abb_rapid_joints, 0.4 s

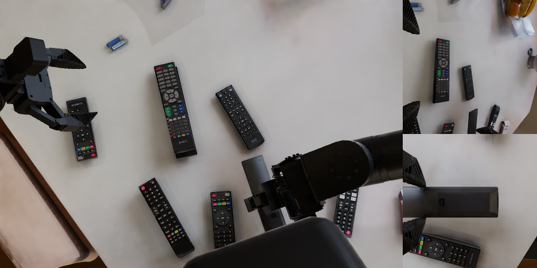R joints -48 -51 104 -117 57 -9 56, 177 -113 65, -3 13 -99, -5 99 14, 48. L joints -48 49 -60 -78 24 11 -67, 463 154 216, -8 -71 -70, -99 0 11, 95. Camera 166 35 1224, 16 -5 -99, -28 -96 0
T_ROB_R: MoveAbsJ [-48.2,-51.0,104.4,-117.5,57.5,-8.6,56.1], vmax, fine, tool0;
T_ROB_R: g_MoveTo 47.9;
T_ROB_L: MoveAbsJ [-47.9,48.7,-60.2,-77.6,24.5,10.5,-66.9], vmax, fine, tool0;
T_ROB_L: g_MoveTo 94.6;

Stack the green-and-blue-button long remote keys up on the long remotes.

T_ROB_R: MoveAbsJ [-46.8,-69.0,99.5,-122.9,58.8,-4.2,23.6], vmax, fine, tool0;
T_ROB_R: g_MoveTo 5.3;
T_ROB_L: MoveAbsJ [-41.7,49.1,-53.2,-85.8,46.8,37.0,-58.0], vmax, fine, tool0;
T_ROB_L: g_MoveTo 94.5;
